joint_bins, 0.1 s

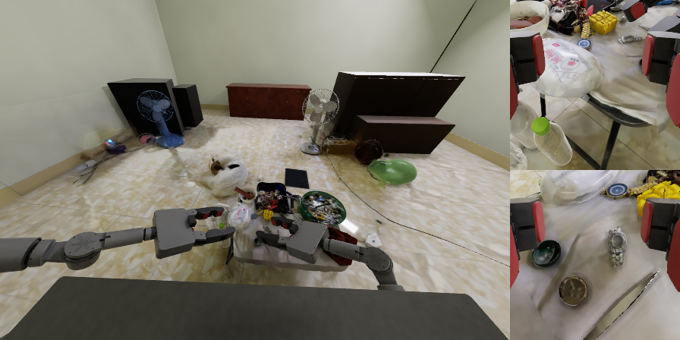R joints 97 -83 -88 -91 58 66 -55, 543 -55 60, 50 70 -51, 75 -64 -15, 106. L joints -102 -18 165 -123 68 10 -105, 520 155 148, 50 -71 -50, -84 -55 -5, 106. Torso joints 93. Base. Camera 133 3 775, 79 2 -62, 3 -100 1

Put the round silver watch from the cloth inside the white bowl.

112 124 125 133 143 100 101 255 128 128 128 128 128 128 128 255 128 128 128 128
